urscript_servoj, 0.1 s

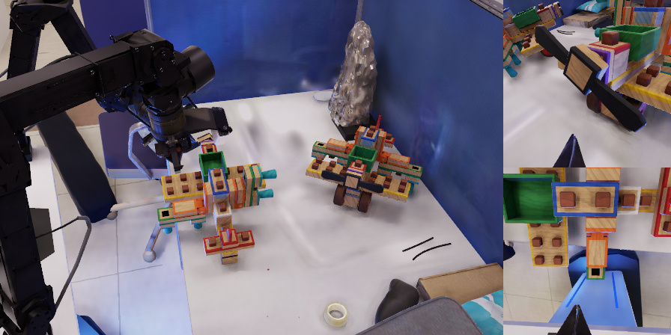R joints 24 96 97 -78 -7 36, 308 -136 207, 12 20 -97, -17 -96 -22, 0. L joints -13 110 41 52 41 23, 395 73 89, 50 -84 -22, -87 -48 -13, 0. Camera 161 -819 740, 31 71 -63, 92 -40 0
servoj([0.4108, 1.6765, 1.6915, -1.3542, -0.1174, 0.6270]) # right
rq_move(255) # right
servoj([-0.2272, 1.9145, 0.7200, 0.9027, 0.7187, 0.3940]) # left
rq_move(255) # left

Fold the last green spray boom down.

servoj([0.3523, 1.7418, 1.7871, -1.3620, -0.0846, 0.5684]) # right
